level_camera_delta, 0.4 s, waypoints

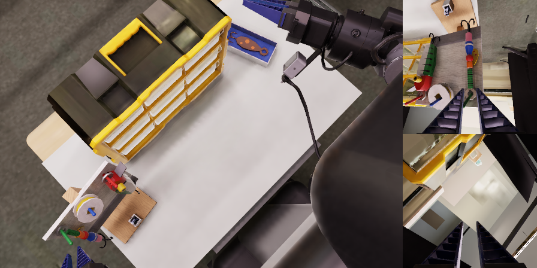R 86 591 357, -94 7 33, -28 -70 -66, 25. L -239 717 -93, -30 79 53, -81 7 -58, 23. Camera 1016, 0 98 19, 100 0 0

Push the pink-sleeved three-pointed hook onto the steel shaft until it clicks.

R500500500500500500499 L517460474502499499501
